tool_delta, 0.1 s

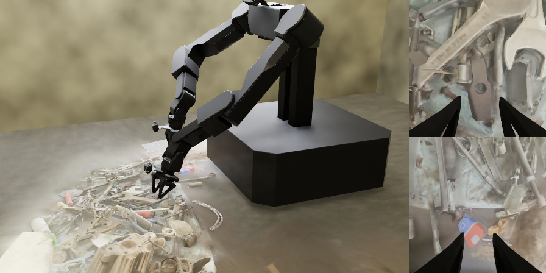R -139 760 1942, -16 98 -6, -34 0 94, 37. L -183 851 1692, -41 89 -19, -55 -7 84, 48. Camera 876, 0 34 94, 100 0 0

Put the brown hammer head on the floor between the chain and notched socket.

R500500500500500500501 L497498505501499500501
